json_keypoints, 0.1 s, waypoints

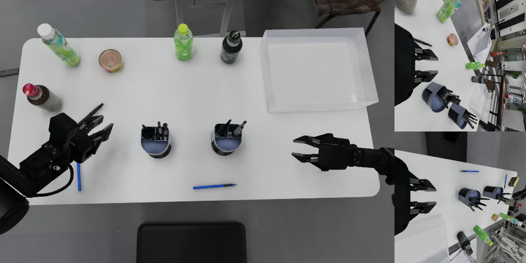R 405 -304 137, 27 52 -81, 96 -13 24, 29. L 486 237 144, 65 -48 -59, -63 -78 -5, 28. Camera 302 6 847, 22 -4 -98, -4 -100 3
{"right": {"points": [372.5, -366.8, 233.7, 381.6, -300.8, 131.0, 428.6, -307.1, 142.7]}, "left": {"points": [408.6, 294.4, 214.9, 470.9, 217.9, 142.3, 501.3, 255.6, 144.9]}}

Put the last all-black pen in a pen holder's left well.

{"right": {"points": [374.8, -387.7, 233.6, 375.1, -336.1, 122.5, 423.5, -337.2, 133.1]}, "left": {"points": [426.6, 303.0, 222.8, 479.7, 229.9, 140.0, 512.2, 267.7, 142.5]}}
